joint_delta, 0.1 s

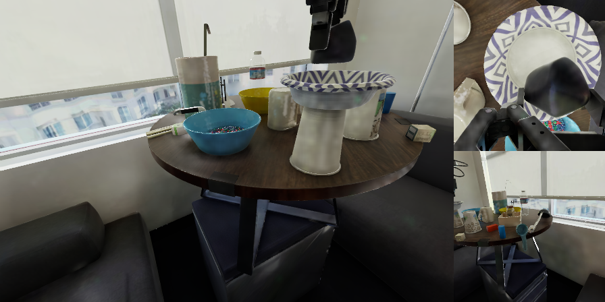R joints 44 -26 -11 -126 -6 101 15, 364 207 198, -1 1 -100, -35 94 2, 68. Camera 193 490 196, 75 -47 -47, -56 -82 -7

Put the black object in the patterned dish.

R489472504463485509525460
